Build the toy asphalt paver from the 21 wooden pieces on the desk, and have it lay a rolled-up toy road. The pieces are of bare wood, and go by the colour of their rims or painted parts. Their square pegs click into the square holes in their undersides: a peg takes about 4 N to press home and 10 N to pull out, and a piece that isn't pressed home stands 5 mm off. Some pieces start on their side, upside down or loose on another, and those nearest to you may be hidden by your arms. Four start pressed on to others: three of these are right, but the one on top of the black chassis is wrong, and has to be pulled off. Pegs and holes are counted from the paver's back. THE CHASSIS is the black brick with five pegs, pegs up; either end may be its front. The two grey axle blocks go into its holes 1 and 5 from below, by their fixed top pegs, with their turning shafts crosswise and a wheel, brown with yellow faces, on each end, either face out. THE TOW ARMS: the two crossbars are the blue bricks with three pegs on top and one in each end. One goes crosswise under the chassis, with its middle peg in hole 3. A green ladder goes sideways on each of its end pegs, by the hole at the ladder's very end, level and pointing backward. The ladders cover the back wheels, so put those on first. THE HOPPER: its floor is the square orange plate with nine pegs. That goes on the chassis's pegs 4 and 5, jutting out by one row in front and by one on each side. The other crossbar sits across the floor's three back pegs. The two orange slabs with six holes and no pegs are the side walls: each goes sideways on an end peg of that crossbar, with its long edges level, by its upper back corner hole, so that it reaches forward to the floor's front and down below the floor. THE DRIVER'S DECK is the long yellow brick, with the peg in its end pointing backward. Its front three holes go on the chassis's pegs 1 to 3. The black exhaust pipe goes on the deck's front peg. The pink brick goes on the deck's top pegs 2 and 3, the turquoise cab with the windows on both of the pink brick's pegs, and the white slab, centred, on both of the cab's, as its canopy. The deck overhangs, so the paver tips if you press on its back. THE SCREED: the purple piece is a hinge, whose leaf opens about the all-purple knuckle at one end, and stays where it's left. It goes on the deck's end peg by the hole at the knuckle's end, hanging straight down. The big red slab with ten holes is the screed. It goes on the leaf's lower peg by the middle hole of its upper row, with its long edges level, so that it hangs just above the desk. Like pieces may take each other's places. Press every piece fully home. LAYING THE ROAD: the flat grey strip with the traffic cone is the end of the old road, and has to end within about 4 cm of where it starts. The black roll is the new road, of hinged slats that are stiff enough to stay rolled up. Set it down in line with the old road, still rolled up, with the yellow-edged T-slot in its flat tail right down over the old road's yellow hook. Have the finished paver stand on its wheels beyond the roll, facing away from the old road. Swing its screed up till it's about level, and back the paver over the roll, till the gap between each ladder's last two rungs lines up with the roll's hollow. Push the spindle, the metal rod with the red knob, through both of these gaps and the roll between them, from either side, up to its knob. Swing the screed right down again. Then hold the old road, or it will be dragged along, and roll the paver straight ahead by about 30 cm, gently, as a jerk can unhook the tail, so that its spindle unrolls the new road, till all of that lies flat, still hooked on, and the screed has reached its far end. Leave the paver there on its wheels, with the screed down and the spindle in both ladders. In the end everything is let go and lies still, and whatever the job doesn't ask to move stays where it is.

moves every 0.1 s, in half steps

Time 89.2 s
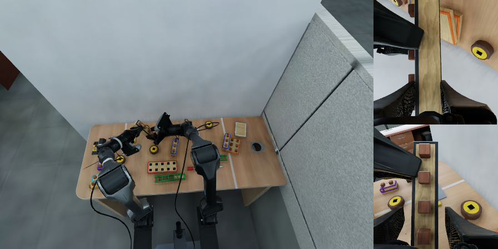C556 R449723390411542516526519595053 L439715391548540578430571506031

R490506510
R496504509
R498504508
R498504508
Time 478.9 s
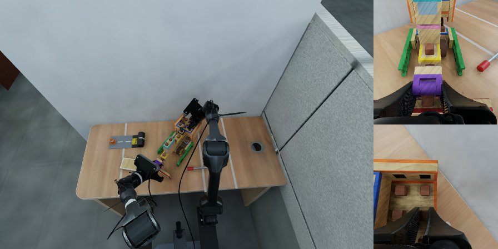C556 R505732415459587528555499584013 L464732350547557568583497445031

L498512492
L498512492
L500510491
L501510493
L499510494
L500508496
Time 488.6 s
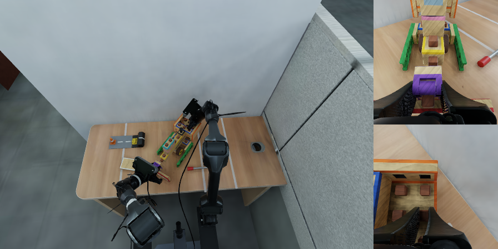C556 R504732414459587527554500584013 L462734348546558567585495447031

R508500502 L488490491
R507500501 L493490499
R505500502 L498494505
L502498508
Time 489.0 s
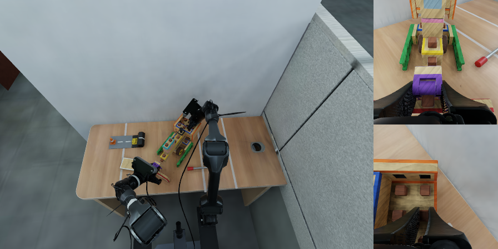C556 R504732414459587527554500584013 L462733347547558566584494446031

L504502511501500506490
L499502514501496506490
L492502511501494506490
L490502507500494504490
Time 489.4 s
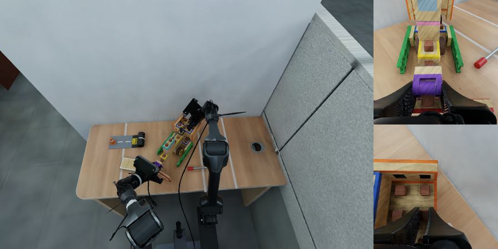C556 R504732414459587527554500584013 L463733348547558566583495445031

L490502503500496504490
L490502503
L492502502
L492502502
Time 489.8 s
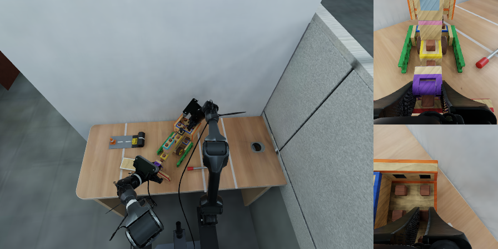C556 R504732414459587527554500584013 L463733348546558567584496446031

L494500501
hold
hold
hold
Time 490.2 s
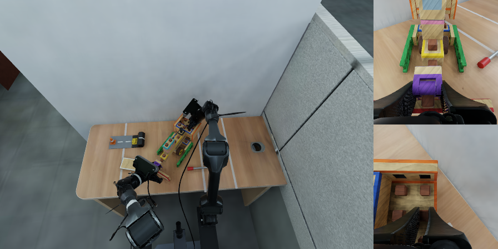C556 R504732414459587527554500584013 L462733348545559567584496446031

hold
L504502503
L509504504503500501490
L512506505
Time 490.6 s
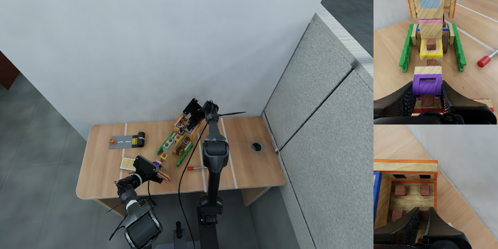C556 R504732414459587527554500584013 L463733349545559567584497446031

L509504504
L507504501
L506504499
L505504497
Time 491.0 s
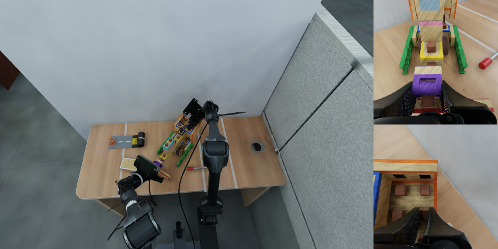C556 R504732414459587527554500584013 L463733349545558568584498446031

L505504497
L505504497
L504502498
hold
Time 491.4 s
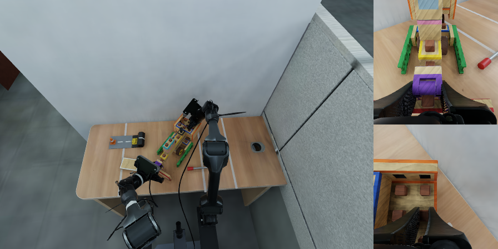C556 R504732414459587527554500584013 L464734349545558568584497446031

hold
hold
L504500498
L504500498
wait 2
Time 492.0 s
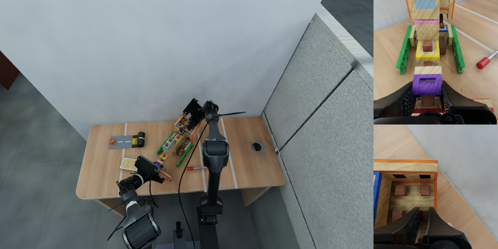C556 R504732414459587527554500584013 L464734349545558567584497446031

L502500504
L504500507
L506500511
L506500511
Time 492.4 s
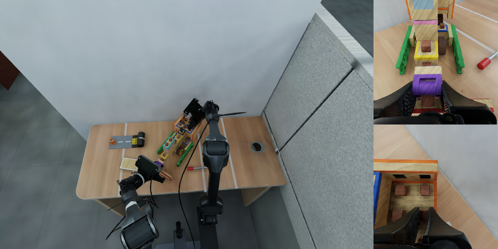C556 R505732415459587528555500583013 L465734350545558568584499445031

R496500497 L504498507
R493500495 L501496506
R491500496 L502496504
R493500495 L502496504
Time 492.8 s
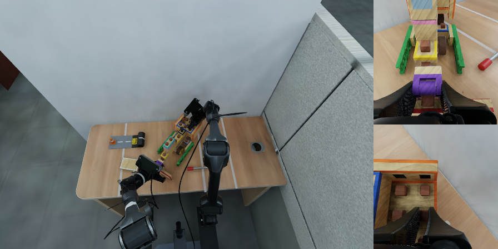C556 R506732415459587528556499583013 L465734350544558568584499446031

R495500496 L500496504
R495500496 L500496504
R495500496 L499496503
R496500497 L499496503
R496500497 L499496503
R496500497 L501496502
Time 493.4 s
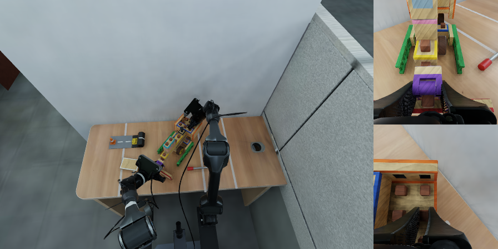C556 R506732415459587528556499583013 L465734350545559568584498446031

R496500497 L501496502
R496500497 L501496502
R496500497 L501496502
L501496502
L501496502
L501496502
L501496502
L499496503
L496496497
L493496492
L494498489
L493504488500504500490
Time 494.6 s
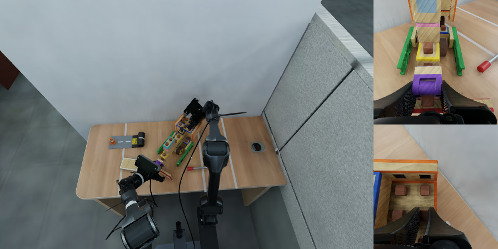C556 R505731415459587528555499583013 L464733350545557568584496447031

L492508489498506501490
L493510490499506503490
R503500501 L497512490497506504490
R505500502 L500514491
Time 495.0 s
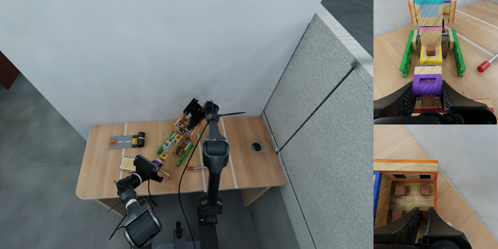C556 R505732415459587527554499584013 L463732350547556569583497445031

R505500502 L500514491
R505500502 L500514491
R505500502 L501514490
R504500503 L502514492
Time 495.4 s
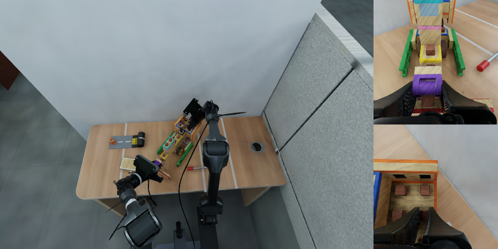C556 R505732415459587527554499584013 L463732350547556568583497444031

L501512493
L499510494
L500510496
L501508497
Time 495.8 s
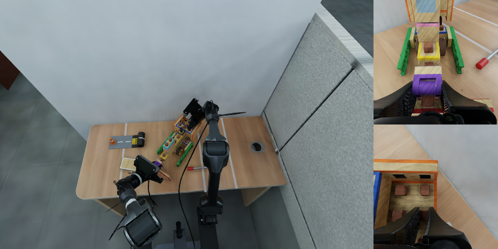C556 R505732415459587527554499584013 L463733349547557567583497444031

L499506498
hold
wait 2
L500500500
L502502499500496500490
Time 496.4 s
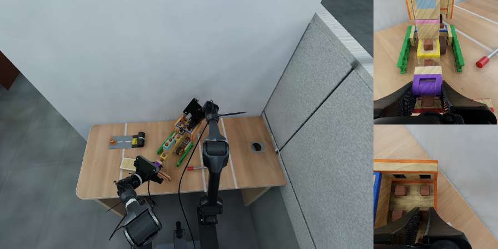C556 R505732415459587527554499584013 L463734349547558567583497444031

hold
hold
L504496507
L509494513
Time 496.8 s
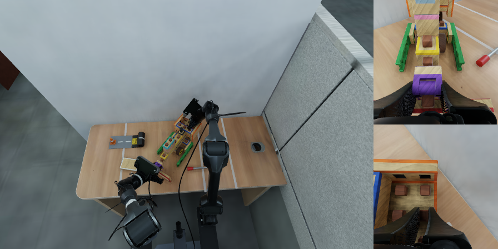C556 R505732415459587527554499584013 L464735348546559566583497445031

L509496516
L506494515
L503494514
L502494512
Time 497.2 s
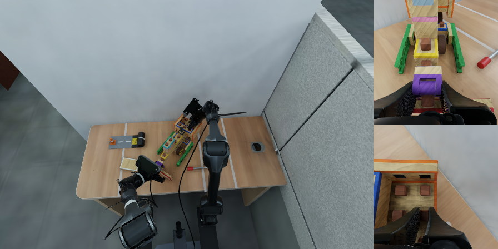C556 R505732415459587527555499584013 L465735350546559567583498445031

L503492510
L502490508
L501490506
L501490506
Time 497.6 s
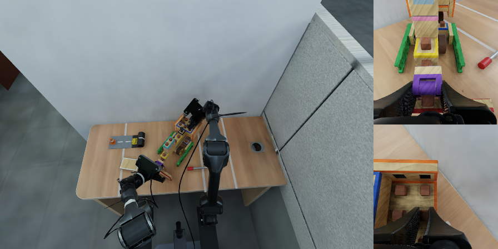C556 R505732415459587528555499583013 L465735350545559567584497445031

L501490506
L501490506
L501490506
L501492506
L500492504
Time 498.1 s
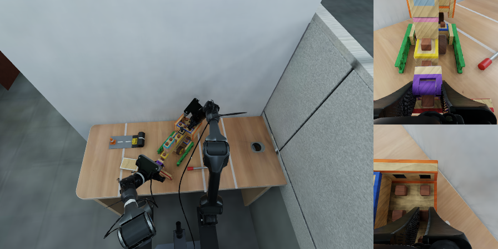C556 R506732415459587528556499583013 L465735350545559567584497446031

L500494504
L502494504
L501496502
hold
R496500497
L498496496
L495496491
L494498489
L493500488500504500490
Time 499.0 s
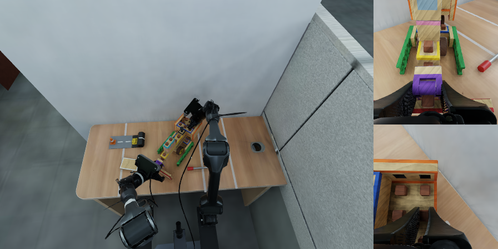C556 R506732415459587528555499583013 L464733350546557568584496446031

L492500489
L493504488499506503490
L498510488497504504490
L500512488496504505490
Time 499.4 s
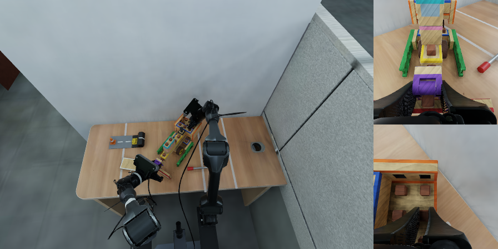C556 R505732415459587528555499584013 L463732350547556568583497445031

L499514489495502503490
L500514491
L501514490
L501512490
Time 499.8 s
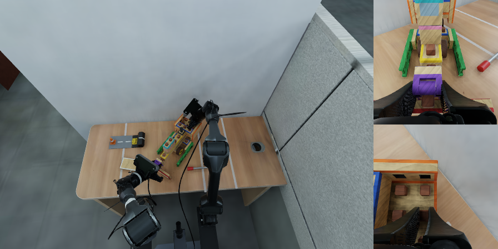C556 R505732415459587527555499584013 L463732350547556568583497444031

L500512491
L499510494
R504500503 L502508495
R503500501 L503506496
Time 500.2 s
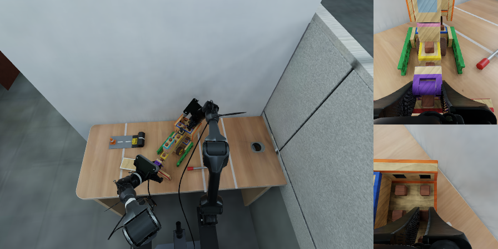C556 R505732415459587527555499584013 L463733349548557567583497444031

L501504497
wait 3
L500502500501498502490
L502502499500496504490
hold
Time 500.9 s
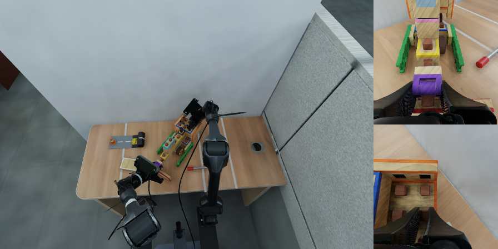C556 R505732415459587527555499584013 L464734349547558567583497445031

hold
L502498508
L507498512
L507496512
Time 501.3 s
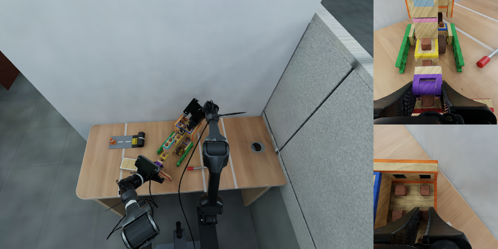C556 R505732415459587527555499584013 L464734349546559567583498445031

L505496513
L503494514
L502492512
L503492510
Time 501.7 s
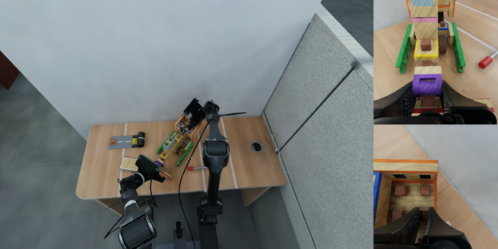C556 R505732415459587528555499583013 L465734350544559567584499445031

L502492508
L502492508
L502492508
L502492508
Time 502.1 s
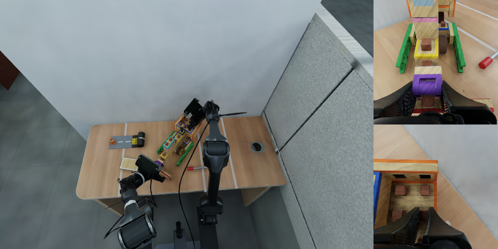C556 R506732415459587528555499583013 L465735350544559567584499445031

L501492506
L501492506
L500492504
L500492504
L500492504
R497500499 L494492494
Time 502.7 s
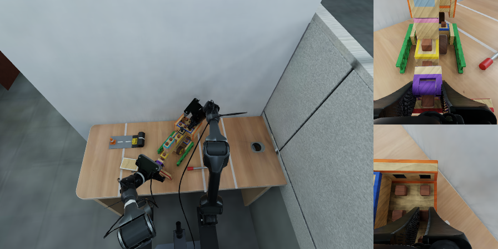C556 R506732415459587528556499583013 L465734351545559567584498446031

L488494482
L490490469496496502490
L494492460492494507490
R505498502 L498498458488492507490
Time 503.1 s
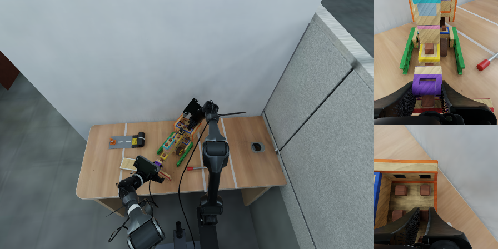C556 R505732415459587527554499584013 L464731348543559569585498448031

R506498503 L497504465488490507490
R506500503 L497506479488488507490
R505498502 L499506489487486509490
R504498503 L496510500489488508490
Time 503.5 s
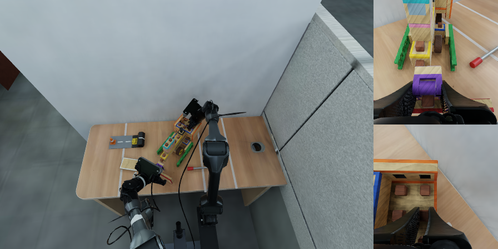C556 R505732414459587527554499584013 L466730344541563566587496450031

L490512510495488507490
L486514517500492509490
L487514518500494509490
L487512514498494505490
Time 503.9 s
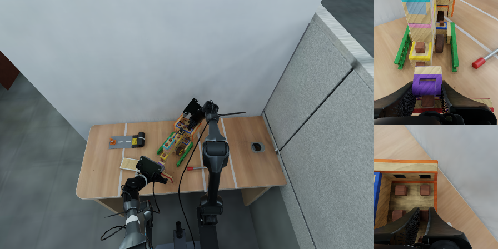C556 R505732414459587527554499584013 L466731346539564566587497451031

L486510508500492504490
L485508506500494504490
L486508503500494504490
L488508502498494505490
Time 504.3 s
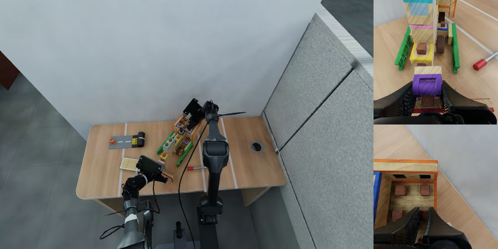C556 R505732414459587527554499584013 L466731347539564567588497452031

L485508501498494505490
L487508500498496505490
L490508499
L495506498
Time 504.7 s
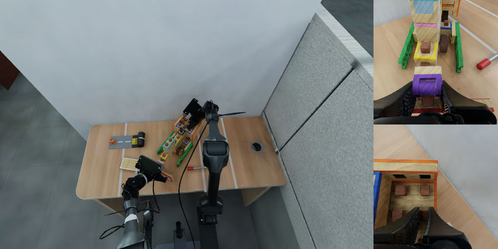C556 R505732414459587527554499584013 L465731347536565567589498454031

L497506499
L499504498
L501504497
L501502497
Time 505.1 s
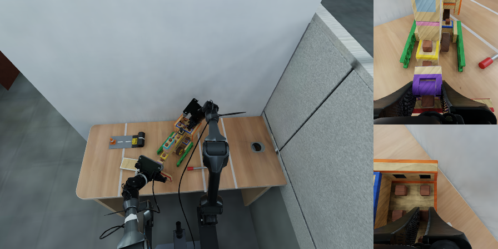C556 R505732414459587527554499584013 L465731347535565567589499454031

hold
hold
L504502498
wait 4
L500504504
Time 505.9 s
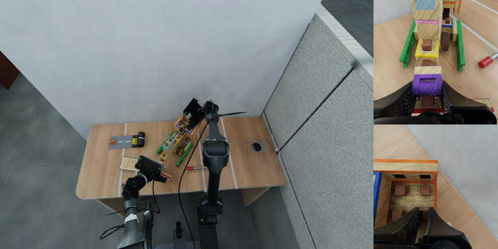C556 R505732414459587527554499584013 L465732347536565567589499454031

L500510509498500496490
L502508512
L504504516
L506500515
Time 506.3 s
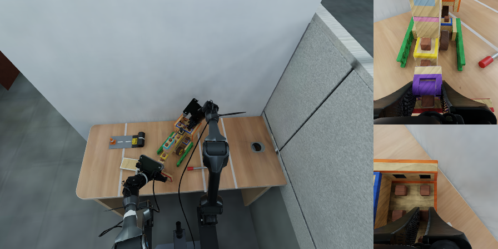C556 R505732414459587527554499584013 L465733348537566566588498453031

L506498515
L502496512
L501496511
L499496510
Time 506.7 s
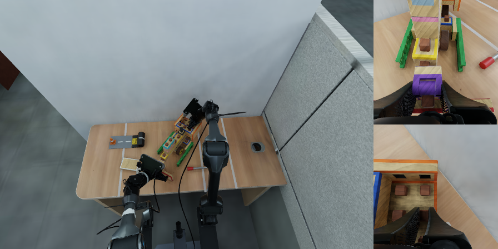C556 R505731415459587528554499584013 L466734349537566565588498453031

L497496511
L496498509
R498502496 L494500510
R498502496 L493500508
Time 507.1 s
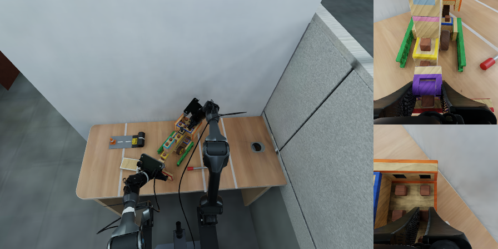C556 R506731415459587528555499583013 L466734350537566566588498453031

R498502496 L493502508
R498502496 L493502508
R498502496 L493502508
R498502496 L495500507
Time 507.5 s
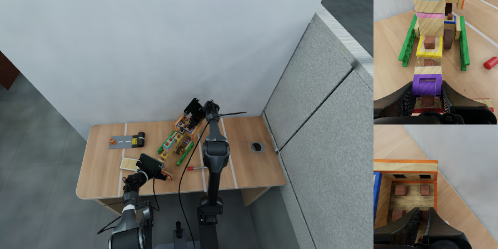C556 R506731415460587528555499583013 L465735351536566566588498453031

R498502496 L495500507
R498502496 L498500508506504494490
R498502496 L499498507511510492490
L503494505514512488490
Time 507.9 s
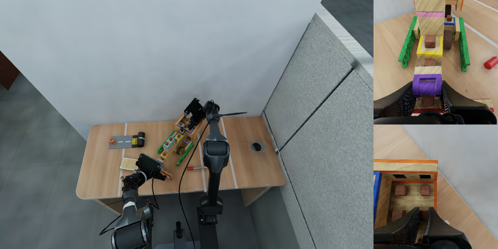C556 R506731415460587528556499583013 L464736351539564566587498451031

R496502497 L505492504512510484490
R495500498 L505494504508506486490
R495500498 L505496502504502491490
R496500500 L505496502501500493490
